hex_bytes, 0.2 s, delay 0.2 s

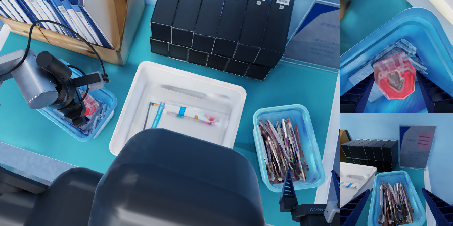R 331 807 90, 0 24 97, 100 2 0, 103. L -253 957 300, 20 98 9, 40 0 -92, 83. Camera 1032, 0 96 28, 100 0 0

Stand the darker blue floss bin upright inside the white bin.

8008008008008008000007F47D75E4800800800322
